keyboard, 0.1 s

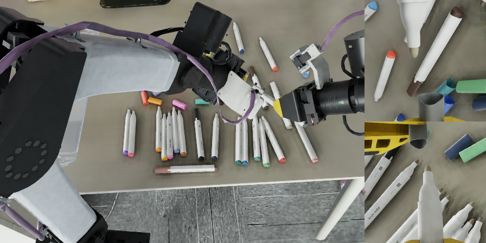R 171 508 349, -72 61 33, 65 42 63, 11. L 93 511 408, 59 71 37, -51 69 -51, 11. Camera 606, -4 85 53, 100 4 0

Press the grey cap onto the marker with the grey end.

R> x11 L> x11
